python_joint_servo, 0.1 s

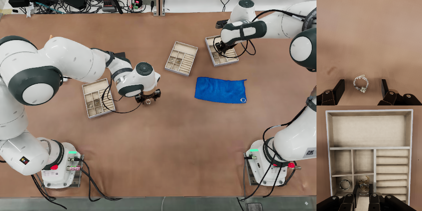R joints 5 34 7 -108 -6 142 6, 618 -387 39, -1 0 -100, 19 -98 0, 21. L joints -39 28 -16 -127 19 153 -84, 304 75 12, 0 0 -100, 26 -97 0, 68. Camera -113 14 1035, 35 1 -93, -1 -100 -1
right.servo_j([0.094, 0.592, 0.125, -1.883, -0.109, 2.479, 0.098])
right.gripper.move(0.021)
left.servo_j([-0.677, 0.490, -0.275, -2.216, 0.330, 2.673, -1.469])
left.gripper.move(0.068)

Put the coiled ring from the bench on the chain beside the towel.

right.gripper.move(0.000)
left.servo_j([-0.677, 0.486, -0.276, -2.222, 0.329, 2.672, -1.470])
